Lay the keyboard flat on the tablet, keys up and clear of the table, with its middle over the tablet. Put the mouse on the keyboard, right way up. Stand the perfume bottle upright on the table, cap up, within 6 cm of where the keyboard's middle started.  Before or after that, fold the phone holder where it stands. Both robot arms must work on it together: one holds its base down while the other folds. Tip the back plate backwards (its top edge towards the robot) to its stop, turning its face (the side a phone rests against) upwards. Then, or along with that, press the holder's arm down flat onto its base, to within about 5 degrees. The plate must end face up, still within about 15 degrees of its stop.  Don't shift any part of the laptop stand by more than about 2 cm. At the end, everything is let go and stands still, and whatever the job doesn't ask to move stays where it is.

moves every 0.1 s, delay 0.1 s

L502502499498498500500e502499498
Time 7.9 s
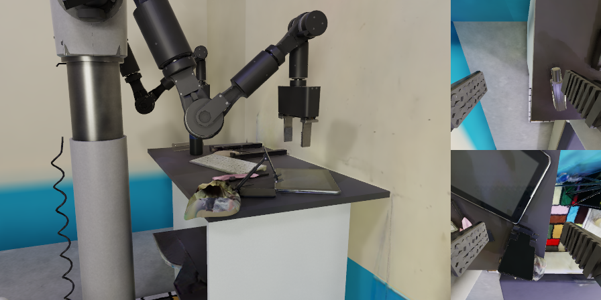C511 R547542495501600501535501406080e487523463 L472542695502600500535499406080e410524672

R503498499 L506509495493492502500e507497494
R503498499 L516515487485485502500e515494487
R502499499 L525520477478479503500e522490481
R501499499 L531521463471476505500e527486475
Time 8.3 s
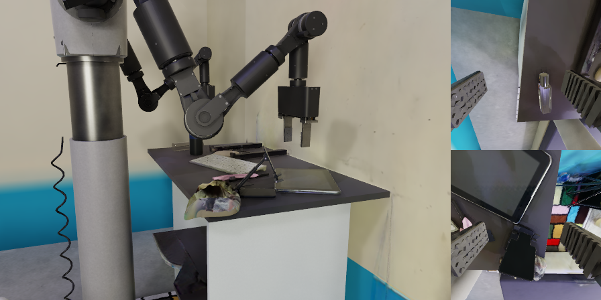C511 R547542495501600501535501406080e487523464 L478546691502599485549486414080e414522668

R501498499 L537519448465474506500e531482470
L541513433461474508500e532479467
L542503419458477510500e531477466
L541492412458482511500e528475466
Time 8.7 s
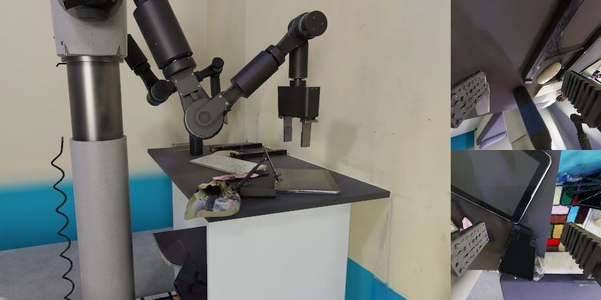C511 R547542495501600501535501406080e487523464 L494552668508579439578457454080e426515657

L537482413460486512500e525475469
L531476421465490511500e520478472
L522477438473494509500e514483479
L512485462483498506500e508489488
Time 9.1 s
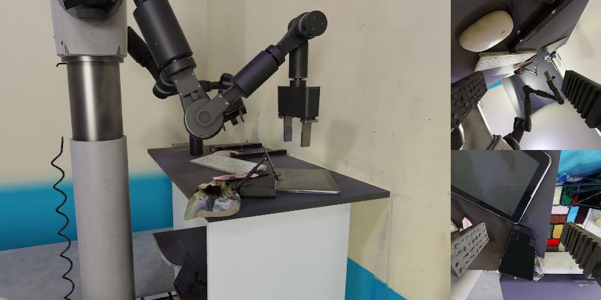C511 R547542495501600501535501406080e487523464 L509544635514539409590456496080e435506645

L503495484493500503500e503496496
L498501496
L497503499
L497503500
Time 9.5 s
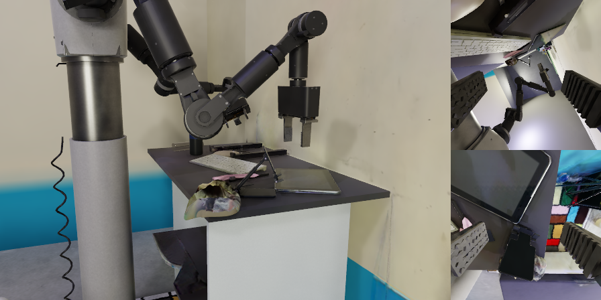C511 R547542495502600501535501406080e487523464 L512541629514530406591459501080e437503642

L497503500
L497503500
L498502500
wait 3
L502501498499499501500e500500499
L509502495497496504500e501498499
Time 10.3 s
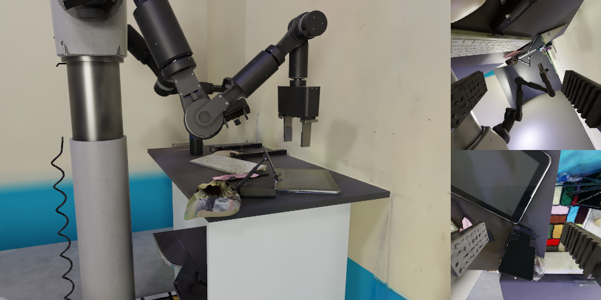C511 R547542495502600501535501406080e487523464 L511542628514530406592460501080e437503642

L517503490493492508500e503496500
L525503484488489512500e504495500
L532503478484486516500e505493501
L537503474482485519500e506491500
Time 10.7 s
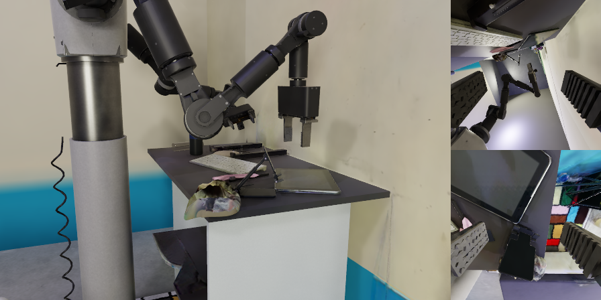C511 R547542495502600501535501406080e487523464 L522544622526518405595480522080e439501642

L540502470478484522500e507490500
L542499466475483526500e508488500
L543496462472484529500e508487499
L543491456469486529500e509487501
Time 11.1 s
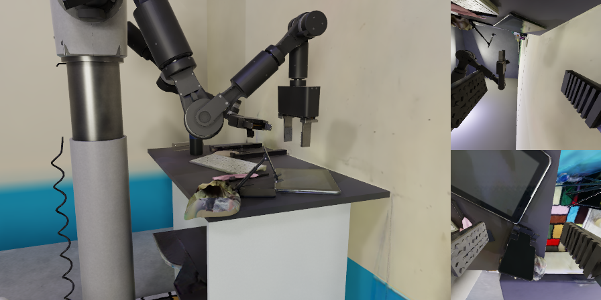C511 R547542495502600501535501406080e487523464 L538545611544501410587521544080e441498642

L540489453468488531500e509486501
L536487451467490532500e509485499
L533480447467492531500e509484498
L526477445468495530500e509485497
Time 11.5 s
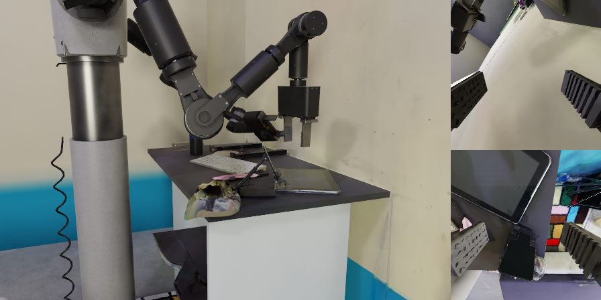C511 R547542495502600501535501406080e487523464 L555541591564487424555577533080e444492643

L520474443469497529500e508485498
L513473443472500527500e507485499
L510468449474501523500e506487499
L507467457478501520500e505490500
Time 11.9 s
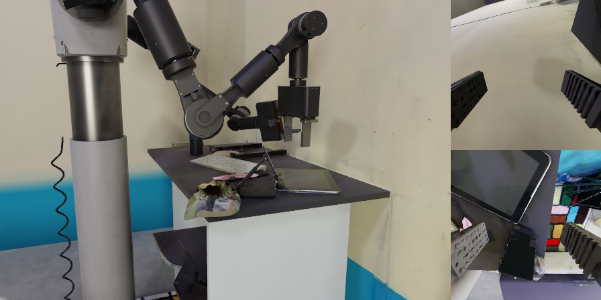C511 R547542495502600501535501406080e487523464 L562531568573485433515599495080e448487641

L504472465482501516500e505491502
L500479473488502511500e503494500
L500487485493501506500e502496500
L500494494497500502500e501498500
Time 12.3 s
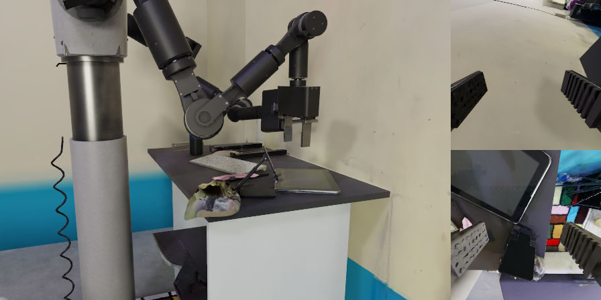C511 R547542495502600501535501406080e487523464 L563522554575486435494596472080e449484641

L500498499
L500500500
hold
hold
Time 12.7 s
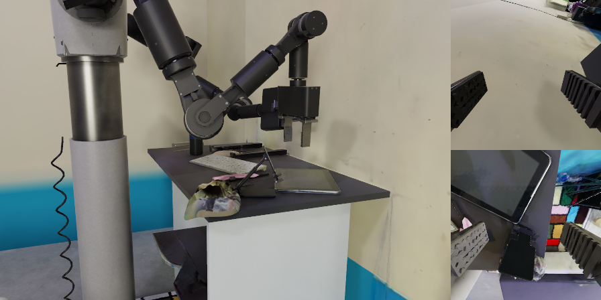C511 R547542495502600501535501406080e487523464 L564521554576486436492595470080e449483642

hold
hold
L496507495499500503500e498503499
L486524482495500510500e492514495
L470543463490501519500e483528489
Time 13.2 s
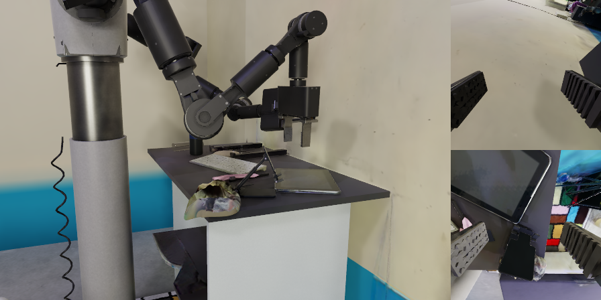C511 R547542495502600501535501406080e487523464 L563523552576488436489594469080e448485641

L455556447485500526500e474540483
L445557438482499531500e466547478
L439552435479499535500e458549475
L440541440478497535500e453547473
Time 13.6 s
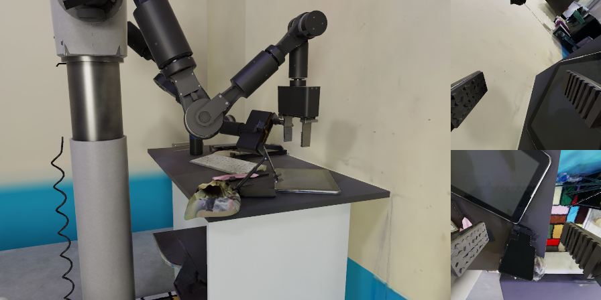C511 R547542495502600501535501406080e487523464 L544545530577506437455575451080e437500634

L446533451479495534500e450543471
L454526462480495532500e449537471
L464522477483494529500e452530474
L474518490487493524500e458523477
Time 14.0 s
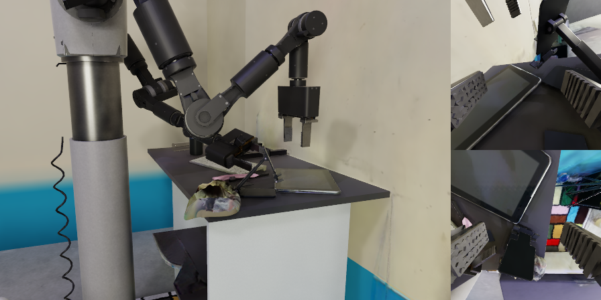C511 R547542495502600501535501406080e487523464 L523558512574525437432530432080e419516623

L481516496490494518500e466516482
L488512499494496512500e479509489
L495505500498499505500e492504496
hold
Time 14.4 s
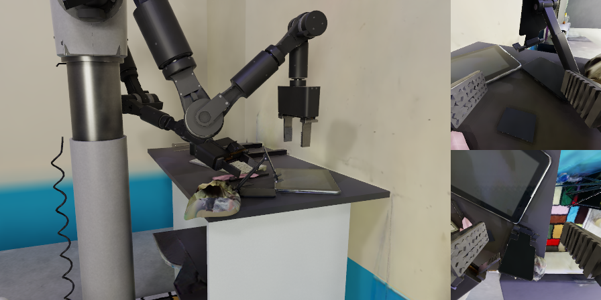C511 R547542495502600501535501406080e487523464 L517564510571535439433506426080e407522617

hold
hold
hold
hold
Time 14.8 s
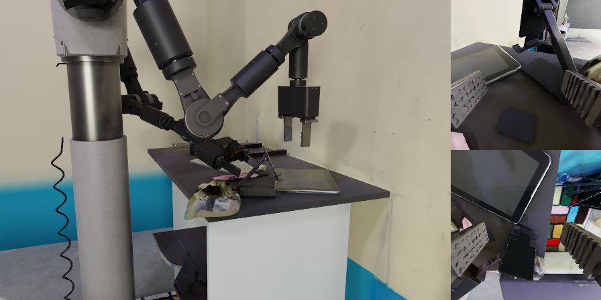C511 R547542495502600501535501406080e487523463 L517563510571534438433505426080e407522617

hold
R500501502500500501500e502499499
R500503508501499504500e506495498
R499506515502497507500e513490495
R497507519501497511500e519485492
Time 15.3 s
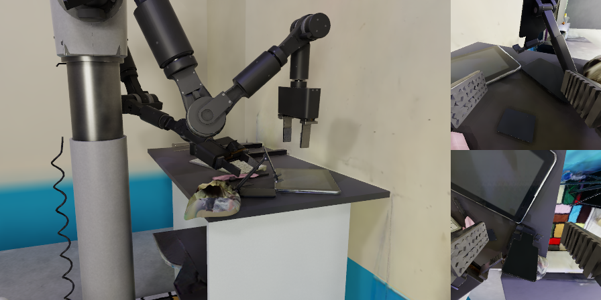C511 R546543497497600503536504407080e489522463 L517563510571534438433505426080e407522617

R494508518500498515500e524480490
R492508514499499517500e527476487
R490508506498502519500e527473484
R489506498496505521500e528470483
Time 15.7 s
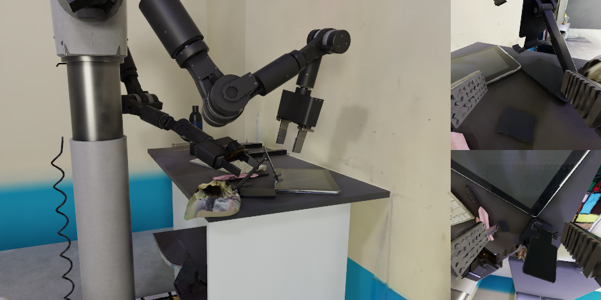C511 R542546505474596503536513408080e498514458 L517563510571534438433505426080e407522617

R490503489493508522500e528467482
R492499482491512521500e526466482
R496496477491515520500e522467481
R499494474491516518500e519469482
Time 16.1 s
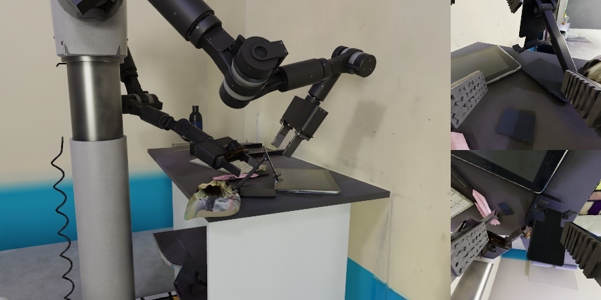C511 R537547501445583501518513402080e509501451 L517563510571534438433505426080e407522617

R501492474491516515500e516472483
R503491477492515512500e512476485
R504492481493511508500e509481489
R504495488496507505500e505489494
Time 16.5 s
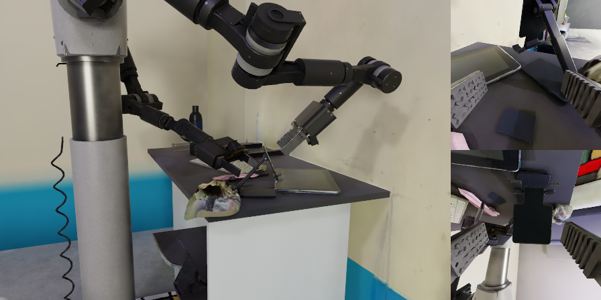C511 R537544492429570506494502400080e514491445 L517563510571534438433505426080e407522617

R502498495499503502500e502495497
hold
hold
hold
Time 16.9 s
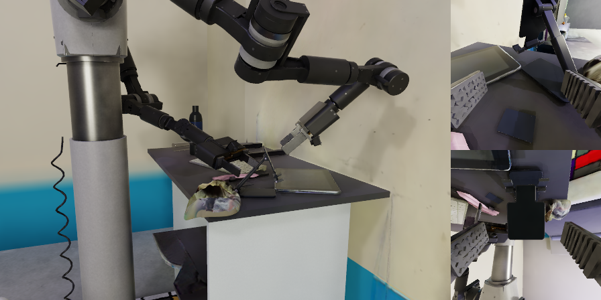C511 R537544490427568508490500401080e516489444 L517563510571534438433505426080e407522617

hold
R496505500500499500500
R492509501500498500500
R491511501500497501500
R491511501
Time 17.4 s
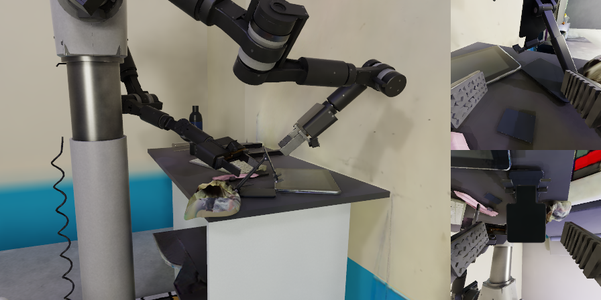C511 R536545490427568506492500400080e515490443 L517563510571534438433505426080e407522617

R491510502500498501500
R492509500
R495506501500498500500
R495505500
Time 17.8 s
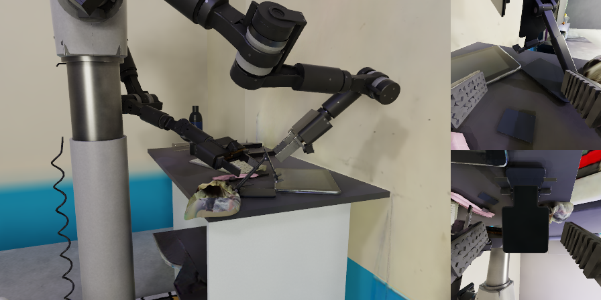C511 R533549490427568504494500400080e513492443 L517563510571534438433505426080e407522617

R494505501
R494506500
R494506500
R495505500
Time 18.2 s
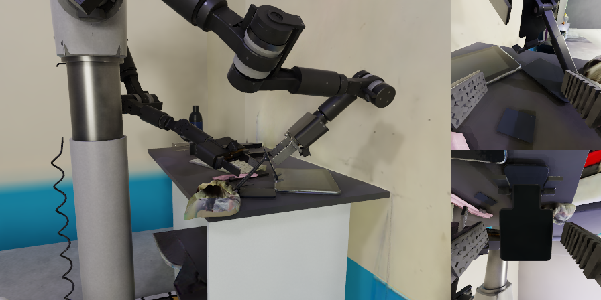C511 R531551491427568504495500400080e512494443 L517563510571534438433505426080e407522617

R495504500
R496504500
R496504500
R496503500
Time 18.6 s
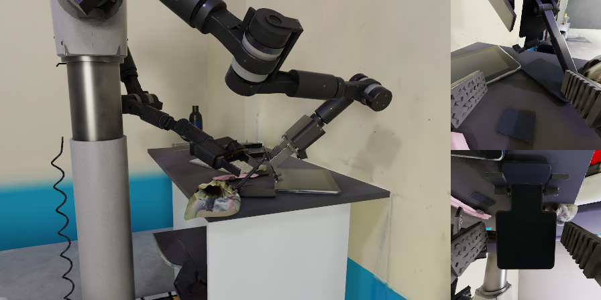C511 R529553491427568504495500400080e511495442 L517563510571534438433505426080e407522617

R497503499
R497503499
R498502500
R499501500500500500465
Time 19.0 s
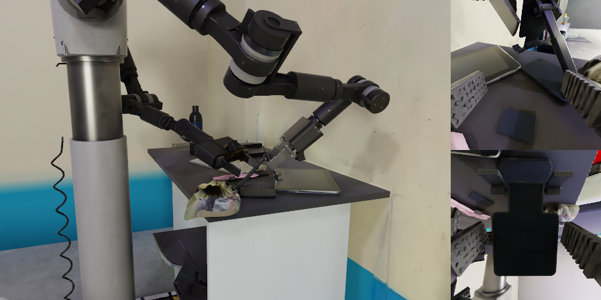C511 R528554491427568503495500400080e510496441 L517563510571534438433505426080e407522617

R500500500500500500465
R500500500500500500480
R500500500500500500483
R500500500500500500483
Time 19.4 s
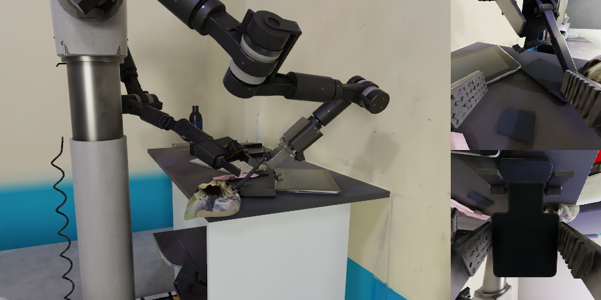C511 R528554491427568503495500400064e510496441 L517563510571534438433505426080e407522617

R500500500500500500483
R499500501
R499500502
R499500502
R499500502
R499500503
R498500503
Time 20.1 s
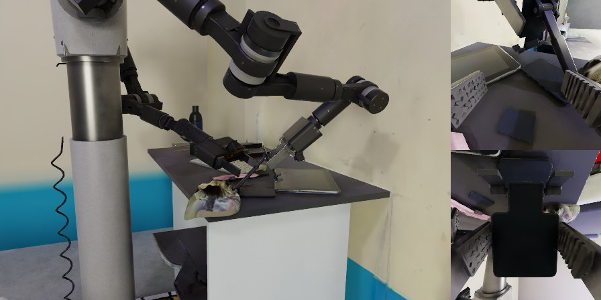C511 R527554491427568503495500400064e510496441 L517563510571534438433505426080e407522617

R498500503
R498500502
R499500502
R499500502
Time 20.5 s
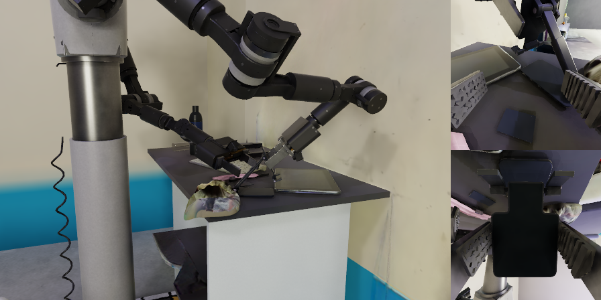C511 R527554492427568503495500400064e510497442 L517563510571534438433505426080e407522617

R499500503
R499500502
hold
hold
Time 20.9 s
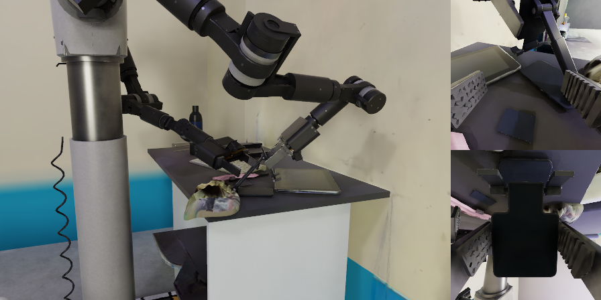C511 R526554493427568503495500400064e510497442 L517563510571534438433505426080e407522617

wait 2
R499500501 L499504499
L499507499
L500509499
L500508499
L500506499
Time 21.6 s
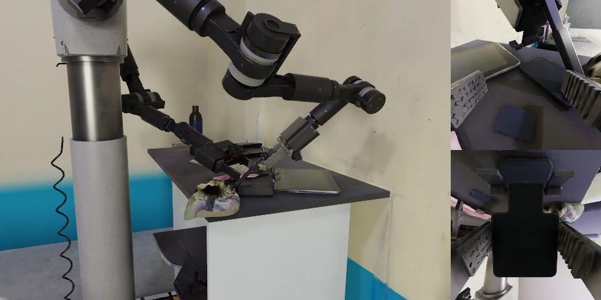C511 R526554493427568503495500400064e510497442 L516567510571534439433505426080e409521618

L500506499
R500500501 L500506499
L500505499
L500502499
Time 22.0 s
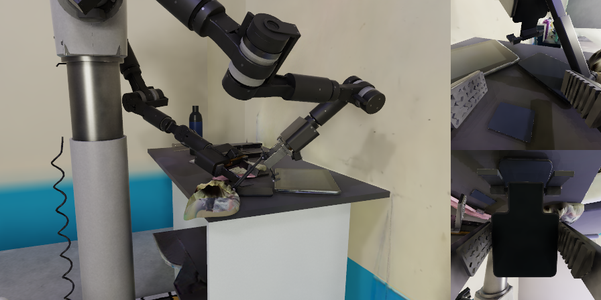C511 R526554493427568503495500400064e510497442 L516569509571534439433505426080e412520618

L500502500
L500503500
L500504500
L500503500
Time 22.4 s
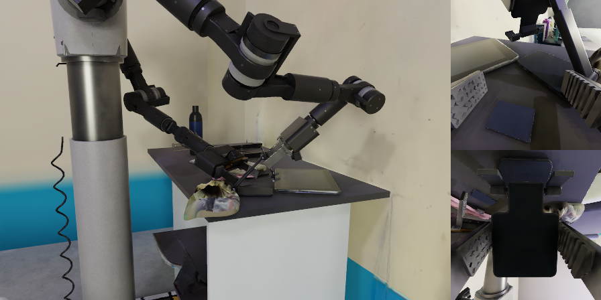C511 R526554493427568503495500400064e510497442 L516570509571534439433505426080e413519618

L500503499
L500503499
L500502500
L500502500
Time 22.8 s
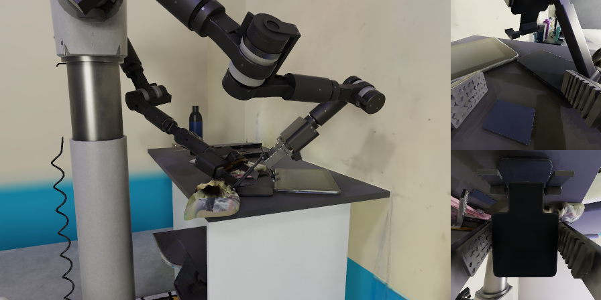C511 R526554493427568503495500400064e510497442 L517571509571534439433505426080e415518619

L500503500
L500503500
L500503500
L500503500
